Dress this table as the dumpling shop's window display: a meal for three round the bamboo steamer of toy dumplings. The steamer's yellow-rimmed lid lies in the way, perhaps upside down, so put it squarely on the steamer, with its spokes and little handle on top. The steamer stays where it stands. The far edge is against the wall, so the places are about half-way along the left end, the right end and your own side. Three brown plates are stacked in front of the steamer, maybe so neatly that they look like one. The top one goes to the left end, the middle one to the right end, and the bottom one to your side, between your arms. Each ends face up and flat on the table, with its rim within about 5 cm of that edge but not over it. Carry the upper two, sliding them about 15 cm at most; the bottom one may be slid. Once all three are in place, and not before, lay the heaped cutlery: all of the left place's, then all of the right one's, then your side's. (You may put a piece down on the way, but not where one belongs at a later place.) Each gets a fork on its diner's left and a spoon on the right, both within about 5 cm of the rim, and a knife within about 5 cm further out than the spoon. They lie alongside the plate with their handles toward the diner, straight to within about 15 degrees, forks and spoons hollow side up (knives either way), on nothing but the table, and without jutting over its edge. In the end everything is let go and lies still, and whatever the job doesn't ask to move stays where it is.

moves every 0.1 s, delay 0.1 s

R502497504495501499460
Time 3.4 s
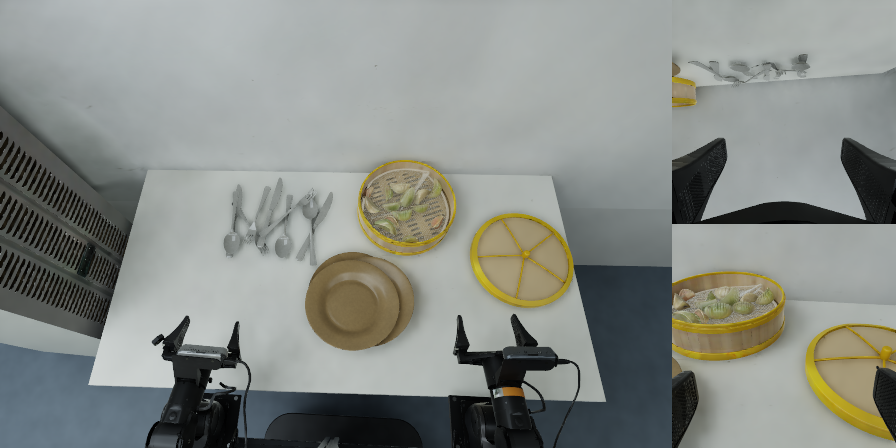C565 R573705294499522598600495502100 L427710293508532594401493511100

R503495508491502498460
R506492516486503497460
R509490522484504497480
R513493529483504497493
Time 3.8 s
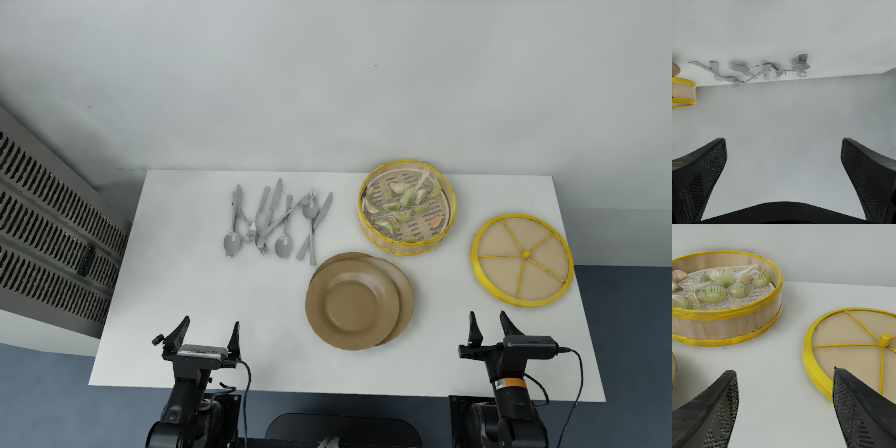C565 R575705297502538593600494500046 L427710293508532594401493511100

R516496534483504497500
R520500537483503497500
R523502538484502497500
R519502529489501497500
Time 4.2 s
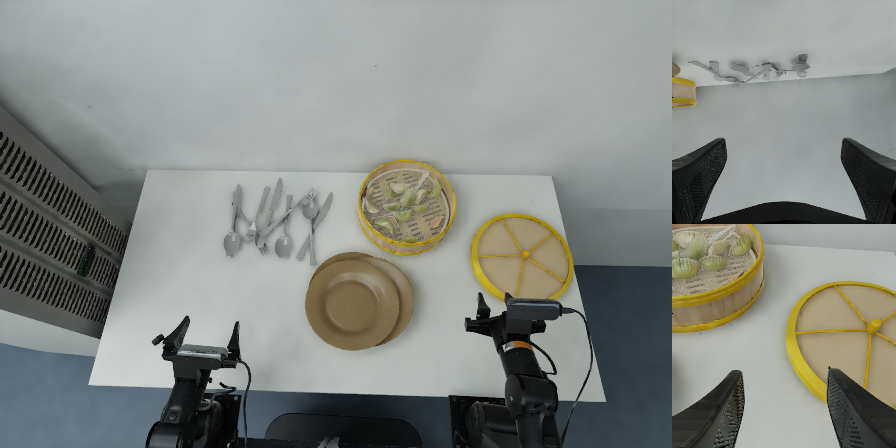C565 R581705308507556582600491497046 L427710293508532594401493511100

R519504528489499498500
R522507529487499499500
R523507531487498499500
R524507531488497500500
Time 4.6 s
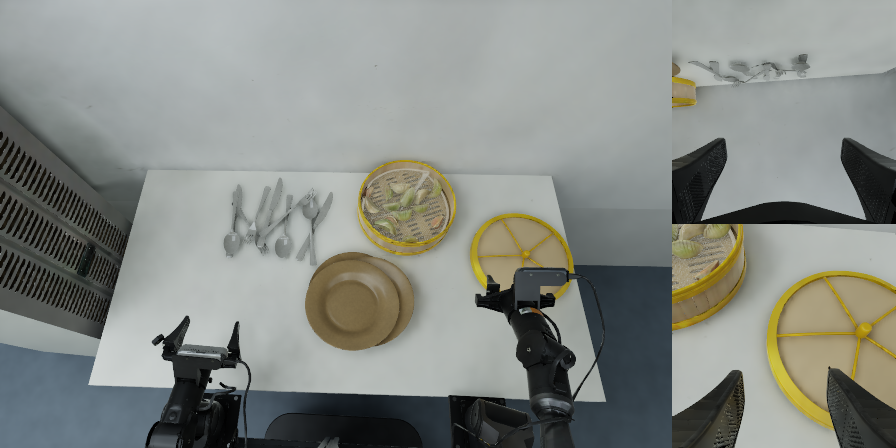C565 R588707318508567574599490499046 L427710293508532594401493511100

R526508531489497501500
R528508532489496501500
R521506523492497501500
R522506521492496502500
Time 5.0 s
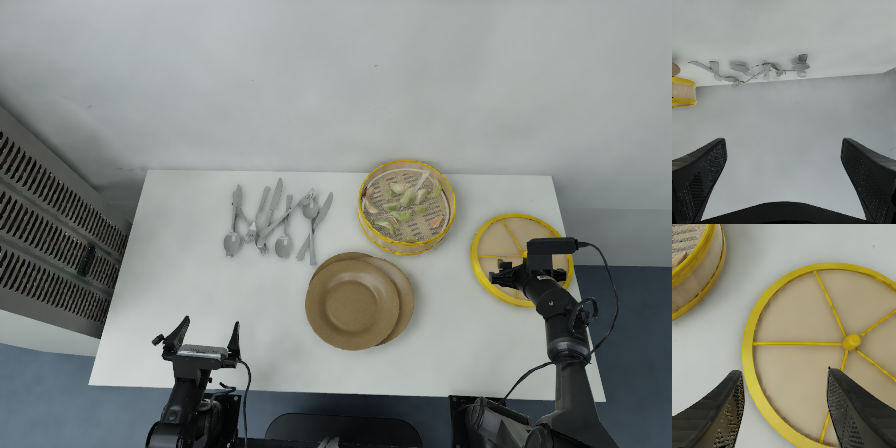C565 R596710328504576565600492504046 L427710293508532594401493511100

R526509522492495502500
R531511525491495503500
R523509519493496502500
R523512516494496502500
